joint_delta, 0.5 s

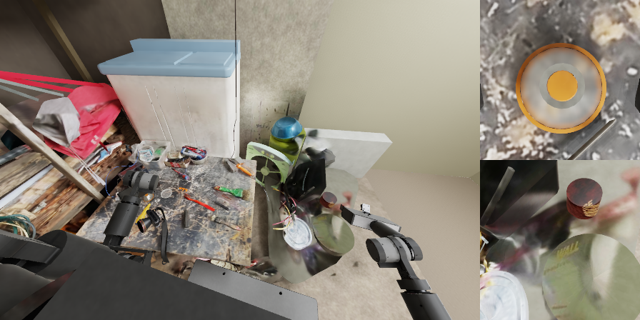R joints 112 -90 74 77 -9 -52 -157, 628 -392 73, 75 1 -66, -3 -100 -4, 86. L joints -95 -93 80 -100 25 85 -47, 459 623 37, 25 41 -88, 86 -50 1, 72. Torso joints 308. Base. Head 16 44. Camera 147 21 745, 69 19 -70, 27 -96 0

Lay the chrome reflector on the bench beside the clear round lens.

L434491578337453753664501 B500500500 E500500
